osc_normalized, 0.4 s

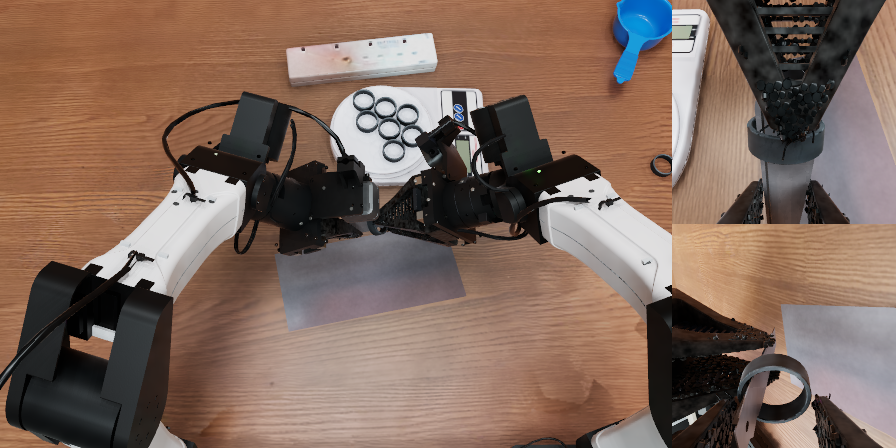R 299 -11 114, 2 80 -60, -1 -60 -80, 30. L 303 32 102, 0 -70 -71, -100 2 -2, 17. Camera 21 46 901, 33 1 -94, -2 -100 -1

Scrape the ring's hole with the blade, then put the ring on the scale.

[0.011, -0.010, 0.002, -0.005, -0.021, -0.008, 1.00, -0.029, -0.024, -0.050, 0.007, 0.003, 0.007, 1.00]
